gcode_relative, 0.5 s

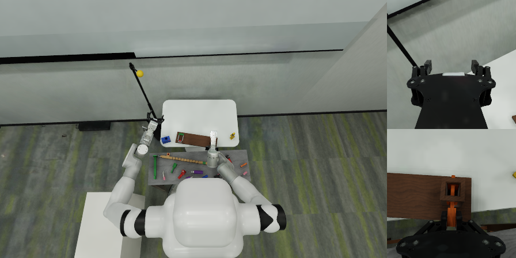R 437 -106 55, 55 -9 -83, -14 -99 1, 12. L 591 247 271, 95 -26 -16, -30 -89 -35, 71. Camera 37 14 1368, 38 0 -93, -4 -100 -2

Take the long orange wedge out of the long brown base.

T1 G91 G1 X9.6 Y-2.2 Z-0.1 A0.0 B0.1 C1.9 S0.0
